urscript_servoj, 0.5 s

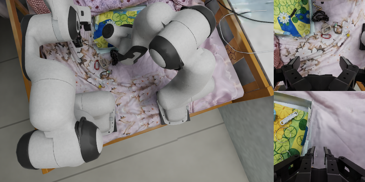R joints 14 11 20 -149 -39 144 104, 341 -29 78, 6 -34 -94, -98 -18 0, 19. L joints 0 -40 0 -153 1 113 46, 335 220 339, -1 2 -100, -100 3 1, 85. Camera -102 9 1214, 15 -2 -99, -14 -99 0
servoj([0.2426, 0.1913, 0.3529, -2.5920, -0.6866, 2.5074, 1.8165]) # right
rq_move(198) # right
servoj([-0.0084, -0.6896, -0.0049, -2.6661, 0.0179, 1.9693, 0.7951]) # left
rq_move(0) # left

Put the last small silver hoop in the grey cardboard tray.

servoj([0.2720, 0.3122, 0.3100, -2.5364, -0.8052, 2.5438, 1.8910]) # right
